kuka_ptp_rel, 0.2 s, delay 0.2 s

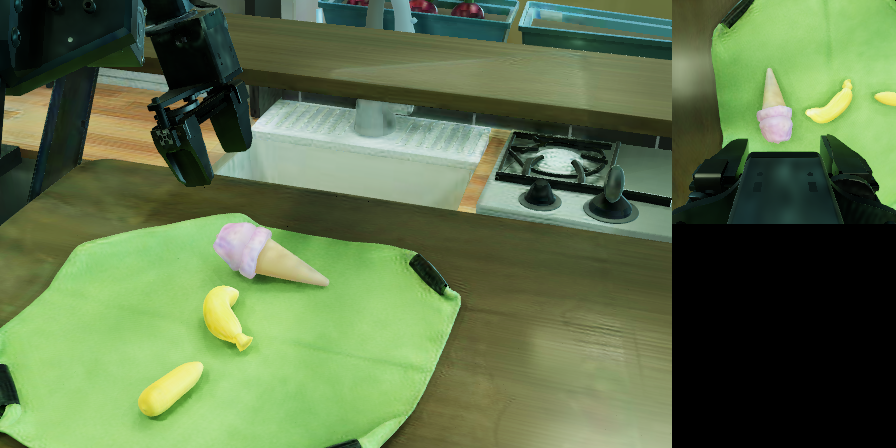R joints 19 40 -35 -18 94 112, 416 93 103, -4 -33 -94, -100 6 2, 55. Camera -151 -199 404, 82 29 -49, 34 -94 0

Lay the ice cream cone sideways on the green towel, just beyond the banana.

PTP_REL {A1 -0.02, A2 -0.29, A3 0.68, A4 0.02, A5 -0.44, A6 0.10}
GRIP(55.7)
